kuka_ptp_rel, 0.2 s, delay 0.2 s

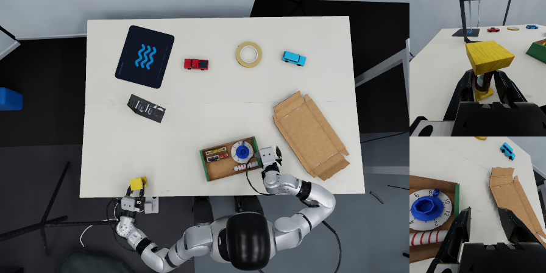R joints -42 -63 45 -39 100 40 -80, 285 -155 88, 74 -14 -66, 15 -92 37, 47. L joints 28 44 34 22 -48 -16 -59, 169 381 74, 94 -23 -26, -24 -97 1, 33. Camera 224 109 1222, 11 0 -99, -4 -100 0

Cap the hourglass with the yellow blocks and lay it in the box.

R: PTP_REL {A1 -0.09, A2 -0.44, A3 3.67, A4 1.73, A5 -4.50, A6 4.53, A7 0.10}
R: GRIP(47.8)
L: PTP_REL {A1 -0.07, A2 0.03, A3 -0.01, A4 0.05, A5 -0.01, A6 0.01, A7 -0.09}
L: GRIP(0.0)
